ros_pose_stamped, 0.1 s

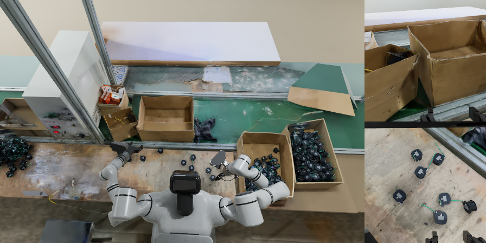R 236 -198 127, 15 16 -98, 71 -71 -1, 49. L 421 328 111, 77 -21 -60, -28 -96 -2, 66. Camera -152 6 1323, 53 2 -85, 3 -100 0
right_pose: {position: {x: 0.2361, y: -0.1982, z: 0.1266}, orientation: {x: -0.918, y: -0.381, z: -0.098, w: 0.044}}
right_gripper: {position: 0.0485}
left_pose: {position: {x: 0.4214, y: 0.3284, z: 0.1110}, orientation: {x: 0.884, y: -0.130, z: 0.445, w: 0.054}}
left_gripper: {position: 0.0656}

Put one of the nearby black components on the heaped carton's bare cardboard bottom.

right_pose: {position: {x: 0.2343, y: -0.1983, z: 0.1195}, orientation: {x: -0.919, y: -0.380, z: -0.098, w: 0.042}}
right_gripper: {position: 0.0477}
